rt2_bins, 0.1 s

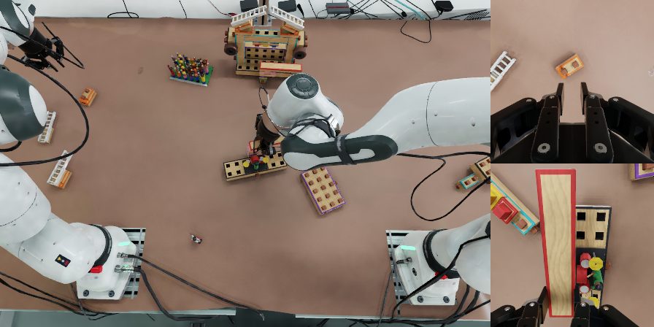R 330 21 147, 3 22 -98, -97 -23 -8, 31. L 583 708 210, 8 0 -100, 64 -77 5, 23. Camera -49 58 1044, 33 1 -95, 1 -100 -1

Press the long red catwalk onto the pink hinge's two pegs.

0 128 128 128 128 128 128 255 128 128 128 128 128 128 190
